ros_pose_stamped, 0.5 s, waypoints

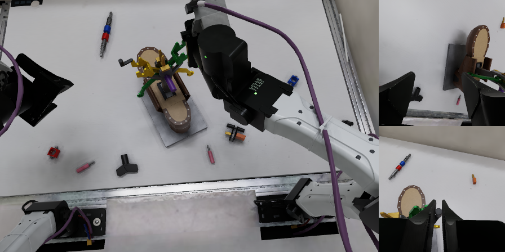R 366 -58 287, 95 25 -21, 25 -97 0, 9. L 277 259 224, 70 -12 -71, 43 -72 54, 71. Camera -30 -28 804, 33 -1 -94, -7 -100 -1
right_pose: {position: {x: 0.3655, y: -0.0577, z: 0.2870}, orientation: {x: -0.771, y: -0.101, z: -0.624, w: 0.080}}
right_gripper: {position: 0.0086}
left_pose: {position: {x: 0.2769, y: 0.2586, z: 0.2236}, orientation: {x: 0.867, y: 0.321, z: 0.332, w: 0.190}}
left_gripper: {position: 0.0711}

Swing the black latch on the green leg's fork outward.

right_pose: {position: {x: 0.3579, y: -0.0673, z: 0.2874}, orientation: {x: -0.777, y: -0.037, z: -0.628, w: 0.028}}
right_gripper: {position: 0.0068}
left_pose: {position: {x: 0.2770, y: 0.2584, z: 0.2236}, orientation: {x: 0.867, y: 0.321, z: 0.332, w: 0.190}}
left_gripper: {position: 0.0715}
